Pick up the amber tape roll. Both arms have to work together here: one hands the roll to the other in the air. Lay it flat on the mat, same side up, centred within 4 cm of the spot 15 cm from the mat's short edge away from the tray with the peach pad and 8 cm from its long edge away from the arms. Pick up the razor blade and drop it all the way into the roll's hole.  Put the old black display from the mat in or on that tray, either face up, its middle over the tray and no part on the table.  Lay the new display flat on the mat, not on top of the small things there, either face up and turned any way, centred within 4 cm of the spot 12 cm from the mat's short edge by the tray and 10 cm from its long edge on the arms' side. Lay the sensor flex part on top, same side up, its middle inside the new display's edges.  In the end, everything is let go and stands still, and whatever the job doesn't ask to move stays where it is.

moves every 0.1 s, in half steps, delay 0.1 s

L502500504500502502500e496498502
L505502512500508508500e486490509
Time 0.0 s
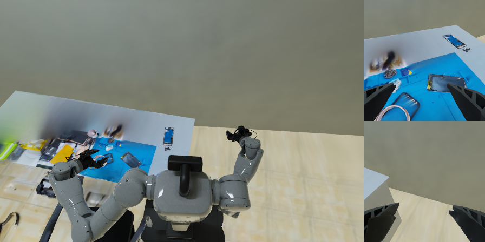C557 R590766408486557581598495520080e568763292 L385771366545559567584497446079e406731262

L511506525497518516500e471478519
L518512535497526522500e459468528
L524516543497534528500e450458538
L532524546494540532500e446448549
L540528548494548536500e443438559
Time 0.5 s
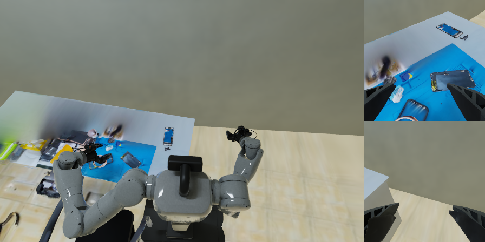C557 R590766408486557581598495520080e568763292 L389773375546568557570511430079e398724269

L548536542494554536500e447432569
L554540535494558536500e452428580
L559548523492562534500e460426586
L562552511490564532500e469424595
L558556497491564530500e481424599
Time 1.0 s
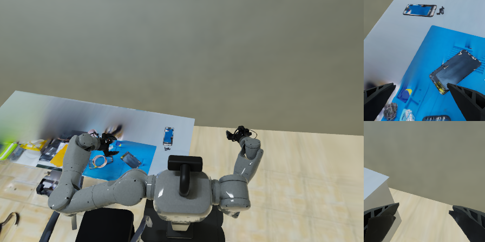C557 R590766408486557581598495520080e568763292 L402782385544584531521524405079e386707289

L555556483489564525500e493428600
L550556468485564521500e503436600
L542552464483560517500e513442599
L528546457483552515500e522446591
L516536457485546513500e524454579
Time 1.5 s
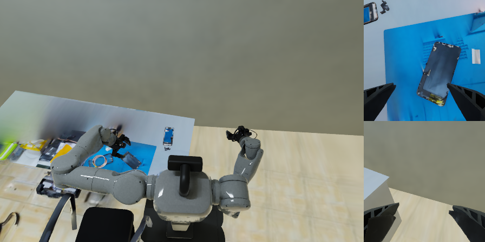C557 R590766408486557581598495520080e568763292 L415794380536593500464513408079e385691313

L510528456485540511500e527464567
L506520462486532507500e525472555
L503516470490524506500e520482541
L499510482494514504500e513490525
L498504490496506502500e506496510
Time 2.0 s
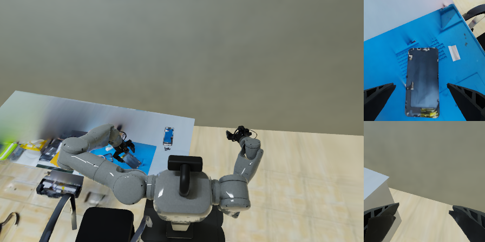C557 R590766408486557581598495520080e568763292 L417800372526595481438501421079e391683327

hold
hold
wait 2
L500510502
L502520502
L500524502500498500500
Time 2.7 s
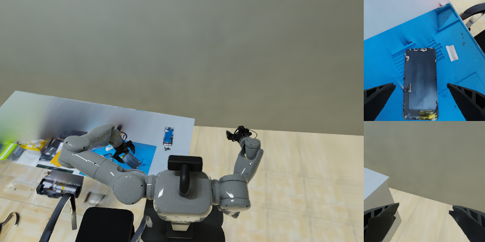C557 R590766408486557581598495520080e568763292 L417801371525595479437500422079e392683329

L500520502
L498518502
L500518502
L500514500
L500512500
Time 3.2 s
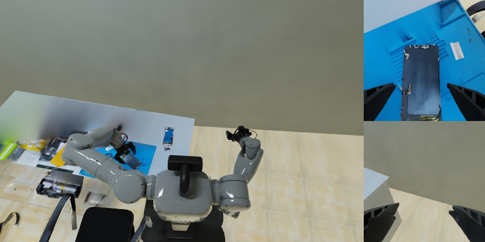C557 R590766408486557581598495520080e568763292 L417806372526595480438500422079e393684333

L498512500
L498512500
L500510500
L500510502
L500510500
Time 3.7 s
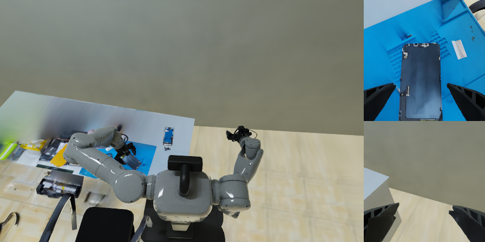C557 R590766408486557581598495520080e568763292 L417809372526595480438500422079e395686335

L500510500500498500500
L500510500e511494517
L500510502e513494519
L494510498
L496510498
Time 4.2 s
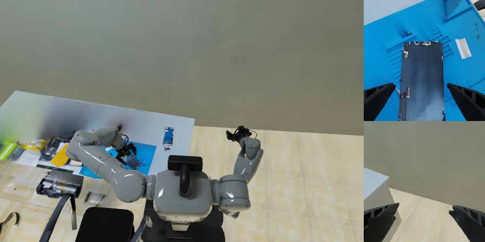C557 R590766408486557581598495520080e568763292 L418811372526595480439500421079e396686337

L498510498
L500508500
L500506500
Le508494508
Le508494508
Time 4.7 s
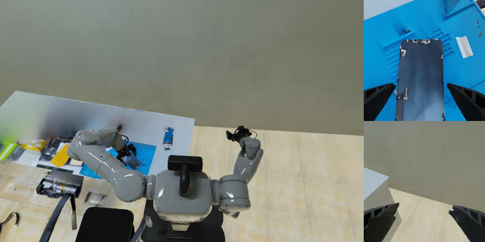C557 R590766408486557581598495520080e568763292 L417813372526594480439500421079e397686338

hold
hold
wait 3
L500502502
L500502502500500500460
L500502498500500500460
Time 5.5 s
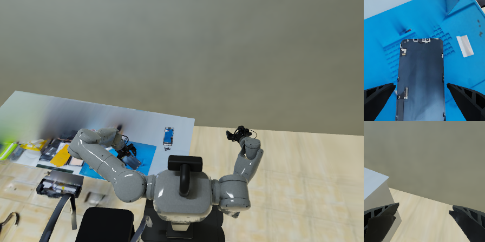C557 R590766408486557581598495520080e568763292 L417813372526595480439500421075e398686340

L502500498500500500460
L502500498500500500460
L500500498500500500460
L500488498
L500478498
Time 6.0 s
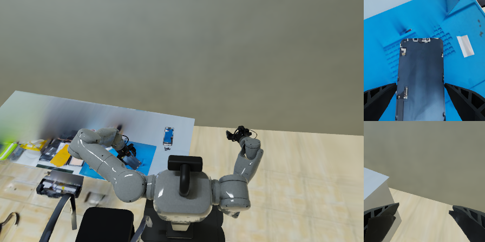C557 R590766408486557581598495520080e568763292 L417813372526595480439500421071e398685339

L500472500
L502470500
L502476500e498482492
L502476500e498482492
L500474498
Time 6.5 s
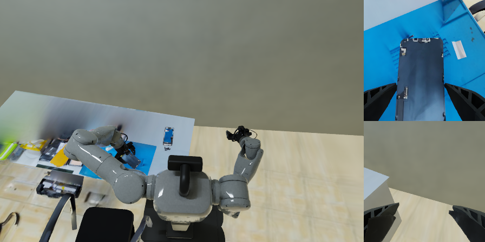C557 R590766408486557581598495520080e568763292 L417807372526595480439500421071e396682336

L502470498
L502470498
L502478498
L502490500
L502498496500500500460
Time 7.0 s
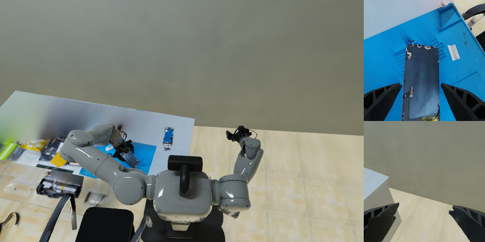C557 R590766408486557581598495520080e568763292 L417800372525595480439500421051e395678333

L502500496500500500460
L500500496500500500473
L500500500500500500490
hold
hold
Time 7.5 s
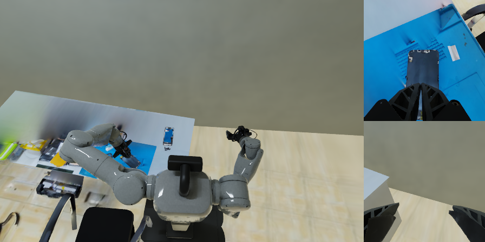C557 R590766408486557581598495520080e568763292 L417800372526595481439500421000e395678333

hold
L500500500500500500540
L500500500500500500540
L500500500500500500540
L500500500500500500540
L500500500500500500536
L500500500500500500521
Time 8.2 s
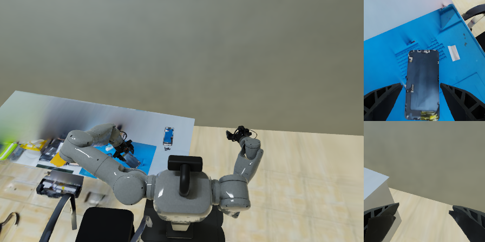C557 R590766408486557581598495520080e568763292 L417800372526595480439500421065e395678333

L500500500500500500507
hold
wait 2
L498512500
L498522500
L496524498498502500500
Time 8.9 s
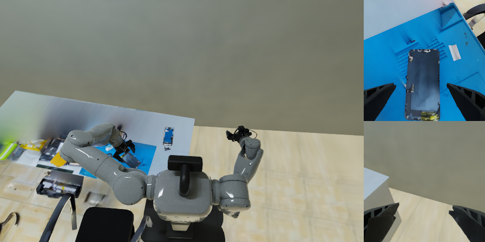C557 R590766408486557581598495520080e568763292 L417801372526595481439501421078e395679334

L498522500
L498520502500502500500
L498518500
L498514500
L498512500500502500500
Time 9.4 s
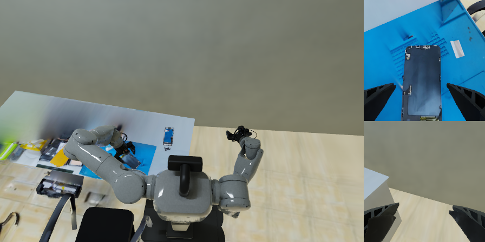C557 R590766408486557581598495520080e568763292 L417807372526594480438500422078e396682337

L500512500
L500512500
L500510500
L500510500
L500510500
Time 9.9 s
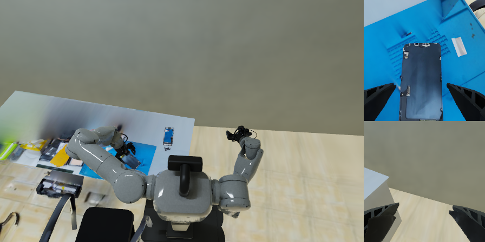C557 R590766408486557581598495520080e568763292 L416809372526594480438500422078e397683338

L500510500
L500510500
L500510500
L500510500e513500517
L500510502e513500517
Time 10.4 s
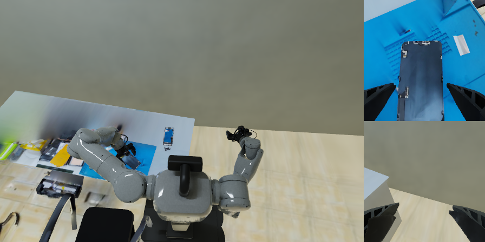C557 R590766408486557581598495520080e568763292 L417812372526594480438501422078e398684340

L496510498498502502500
L498510498
L502508500
hold
hold
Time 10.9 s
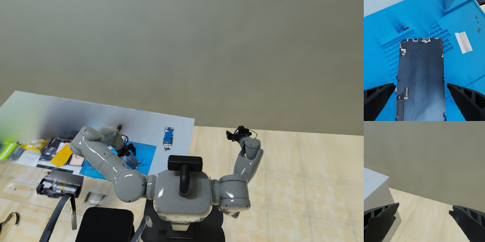C557 R590766408486557581598495520080e568763292 L416813372525594479437500422078e400685342

hold
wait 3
L500504500500500500460
L500504500500500500460
L500502498500500500460
L500502498500500502460
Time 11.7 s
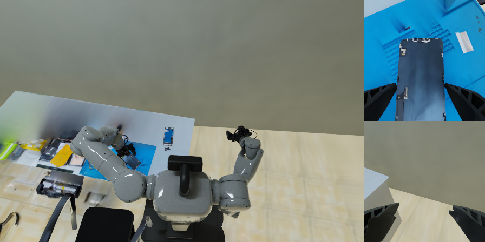C557 R590766408486557581598495520080e568763292 L416813373526594479437500423071e400685342

L500502498500500502460
L500502498
L498504496
L498504496
L498502498
L498502498
L498504496
L500504496
L500502496
L498502496
L498504496
L498504498
L498502496
L498502496
L498502496
L498494496
L498482496
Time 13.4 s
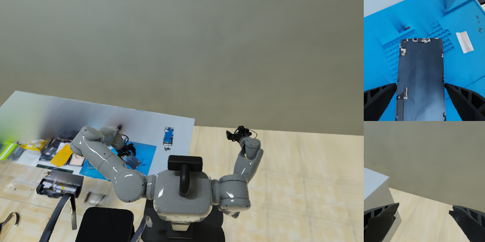C557 R590766408486557581598495520080e568763292 L416813372525595479437499423071e400684342

L500474500
L502470502
L502470500
L502470500
L502470500
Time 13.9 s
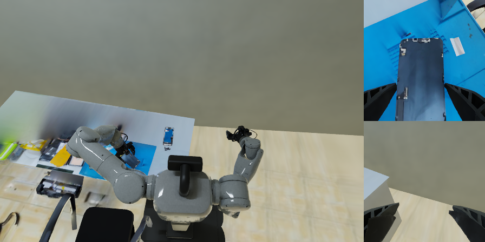C557 R590766408486557581598495520080e568763292 L416806372524595479437499423071e398680339

L500470500
L500470500
L502474500
L502486500
L502496498
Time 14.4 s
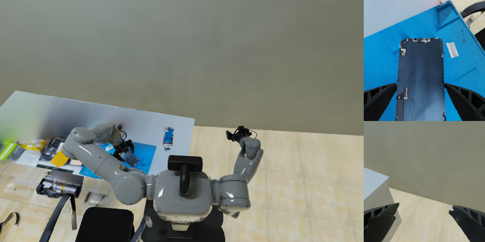C557 R590766408486557581598495520080e568763292 L416800373524595479437499423071e397677336

L502500496
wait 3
L496500502502498500490e498500496
L480496509504492502490e496496492
L459488522508484506490e493492486
L434480535511476511490e489488477
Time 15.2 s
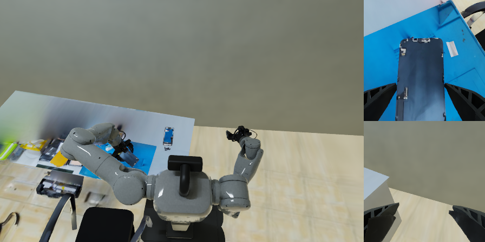C557 R590766408486557581598495520080e568763292 L414800374524595482440500420071e396676334

L414474540513468513490e485486469
L396468541515460513490e484486463
L380462540519454513490e482486455
L366456535521448515490e480486449
L358454527521442515490e481492445
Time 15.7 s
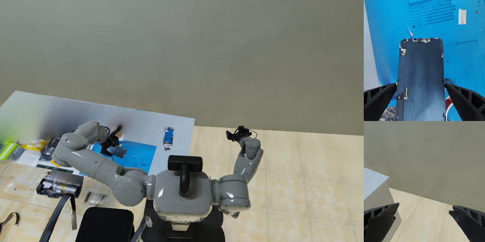C557 R590766408486557581598495520080e568763292 L390792383517599502469507405071e392673325

L355454515521438513490e479498443
L354460501522436509490e481506441
L356466487520436507490e481514443
L361476475520434505490e483520445
L376488466518434501490e484528449
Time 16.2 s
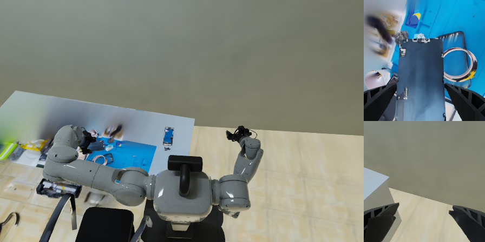C557 R590766408486557581598495520080e568763292 L354783384500597524523524406071e387675312

L390500459516436497490e486536455
L406512457514438495490e488540463
L422522460510440493490e489544471
L440530465508446490490e493546482
L455534474509450488490e494546490
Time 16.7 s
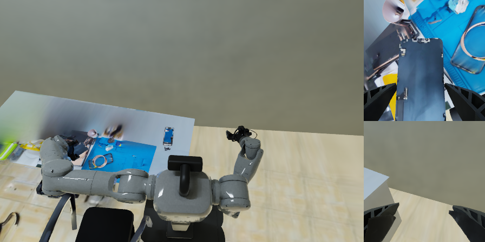C557 R590766408486557581598495520080e568763292 L330786374488594531570530436071e384684302

L467536480507454488490e496544498
L478534491505458488490e498542504
L486530499505462488490e500538510
L492526508505468488490e501532516
L495522512502472490490e503528518
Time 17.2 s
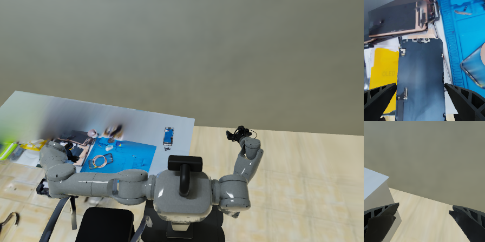C557 R590766408486557581598495520080e568763292 L324795370487594530592523469071e384694303

L499516516500476492490e503522518
L501510518502480494490e503516518
L501504518502484494490e503510518
L499502514500488496490e503506518
L499498514502490496490e503504514
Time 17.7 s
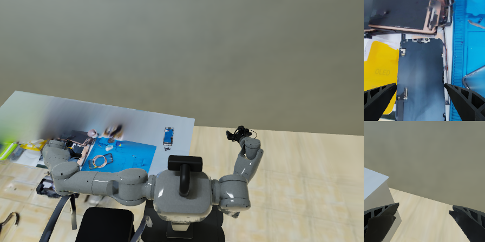C557 R590766408486557581598495520080e568763292 L325798374488595529598517487071e384699307

L498498508e502500508
L496498502e500500504
hold
hold
hold
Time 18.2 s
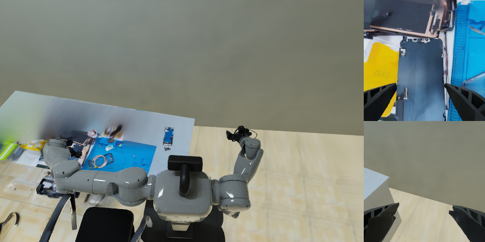C557 R590766408486557581598495520080e568763292 L325798375488595529598515490071e385700308

hold
L498512500
L498524500
L498532498
L496530498
L496522496
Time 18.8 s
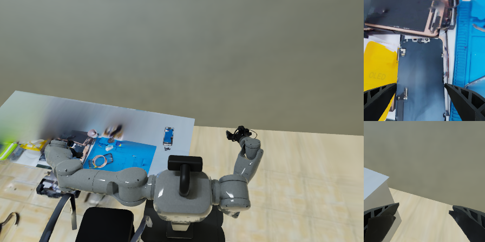C557 R590766408486557581598495520080e568763292 L325803376488595530598515490071e385702311

L496520496
L496520496
L498514498
L498508496
L498504498
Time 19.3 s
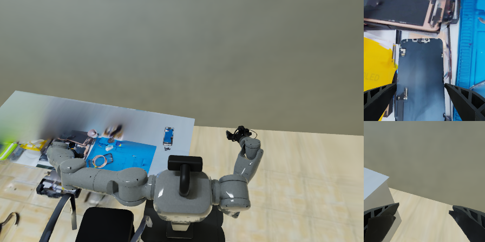C557 R590766408486557581598495520080e568763292 L325807376488595529598515490071e386705313

L500504498498500500514
L500502498498500500509
L498500498500500500508
hold
hold
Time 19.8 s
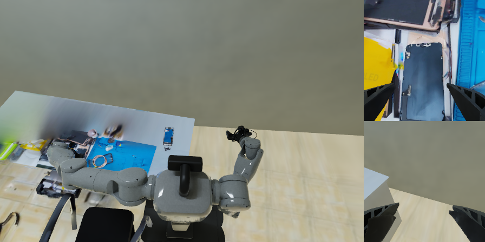C557 R590766408486557581598495520080e568763292 L325807376488595529598515490078e386705313

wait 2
L498488498
L500476500
L500468502
L502480506
L502480504500500500460
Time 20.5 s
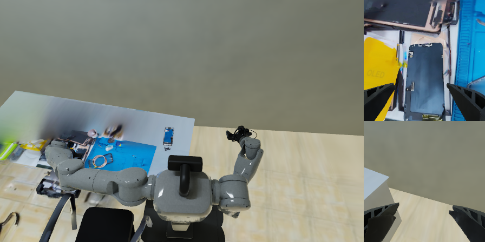C557 R590766408486557581598495520080e568763292 L324803375488595529598515490078e385703311

L504474502500500500460
L502468504502500500462
L502480504502500500481
L502492506500500500493
L502498504
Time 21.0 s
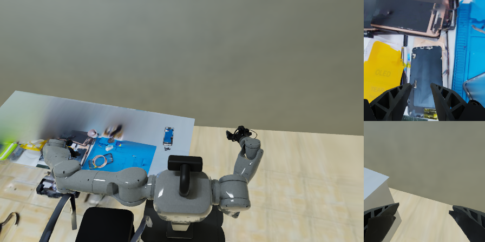C557 R590766408486557581598495520080e568763292 L324799375488595529598516491028e385700309

L502498504
hold
hold
hold
hold
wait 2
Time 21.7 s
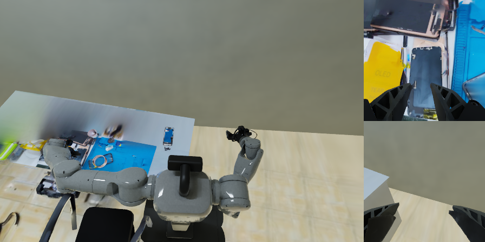C557 R590766408486557581598495520080e568763292 L325798375488595528598515491028e385699308

hold
L502494502502502500500e498494494
L512484503508508500500e495480478
L526476495514512497500e492468454
L549480482518514491500e493462432
L576492470523512487500e496468416
L602508463525508479500e503482404
